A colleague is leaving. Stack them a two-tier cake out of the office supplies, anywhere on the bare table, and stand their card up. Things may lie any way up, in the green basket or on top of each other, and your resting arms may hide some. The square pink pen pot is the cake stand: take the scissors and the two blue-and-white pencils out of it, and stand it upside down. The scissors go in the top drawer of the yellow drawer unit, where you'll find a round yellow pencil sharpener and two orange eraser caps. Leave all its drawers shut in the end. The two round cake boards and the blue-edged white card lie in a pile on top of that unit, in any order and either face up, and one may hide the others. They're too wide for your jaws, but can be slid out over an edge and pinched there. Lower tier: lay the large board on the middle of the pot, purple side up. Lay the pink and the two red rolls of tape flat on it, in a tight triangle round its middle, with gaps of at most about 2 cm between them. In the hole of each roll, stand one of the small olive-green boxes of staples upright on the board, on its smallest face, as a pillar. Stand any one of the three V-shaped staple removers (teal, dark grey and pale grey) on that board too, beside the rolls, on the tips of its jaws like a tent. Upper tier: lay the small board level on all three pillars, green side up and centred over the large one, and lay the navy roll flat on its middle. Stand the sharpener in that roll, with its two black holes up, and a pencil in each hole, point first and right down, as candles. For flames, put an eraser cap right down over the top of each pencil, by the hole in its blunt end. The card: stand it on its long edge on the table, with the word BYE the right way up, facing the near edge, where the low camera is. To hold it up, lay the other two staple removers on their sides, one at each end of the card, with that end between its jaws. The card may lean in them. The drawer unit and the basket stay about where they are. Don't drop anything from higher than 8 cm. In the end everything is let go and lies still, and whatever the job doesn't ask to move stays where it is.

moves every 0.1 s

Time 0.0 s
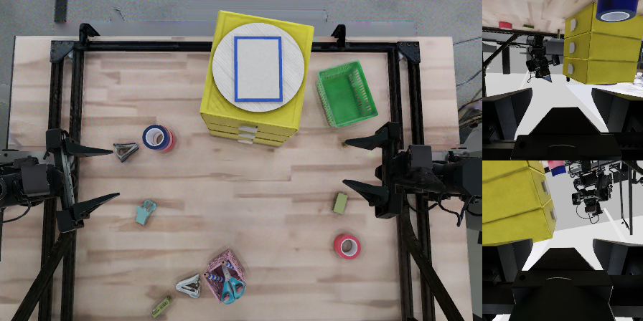C585 R553629261402500519482475405079 L441629254596520520479505598079

L501499500
L503497500503500500500
L505493500506501500500
L508490500509501500500
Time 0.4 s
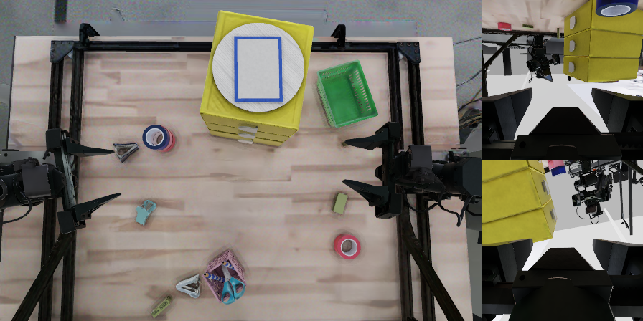C585 R553629261402500519482475405079 L443627254596519520480500598079

L512487501512501501500
L515485500514501501500
L518483501516501501500
L522483500519501501500
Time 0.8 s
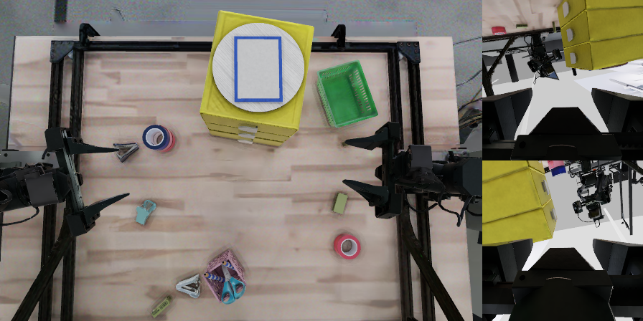C585 R553629261402500519482475405079 L449621255596517522482480596079

L526483502521501501500
L529484502522501502500
L532486505523501502500
L535488505524501502500
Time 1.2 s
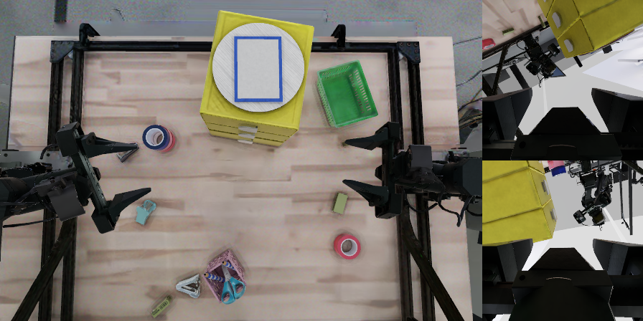C585 R553629261402500519482475405079 L461616256596513524485451586079

L537490507525500502500
L538495507526500503500
L538498510526500503500
L538502512526499503500
